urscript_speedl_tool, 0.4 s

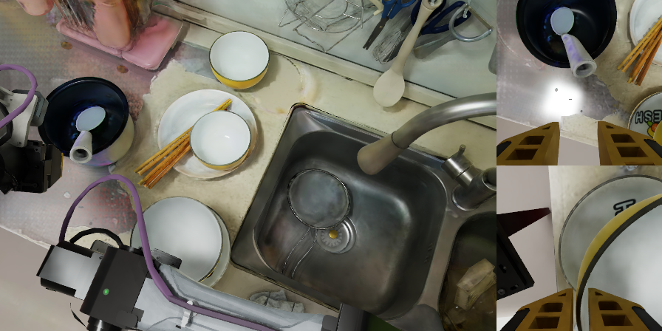R -140 684 62, -5 99 14, 38 -11 92, 6. L -301 584 225, 5 91 41, 100 -1 -10, 25. Camera 809, 1 94 35, 100 -1 0

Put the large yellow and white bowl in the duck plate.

speedl(in_tool([0.001, -0.006, 0.036, 0.00, 0.01, -0.03]), a=5) # right
rq_move(254) # right
speedl(in_tool([0.000, 0.000, 0.000, 0.00, 0.00, 0.00]), a=5) # left
rq_move(185) # left
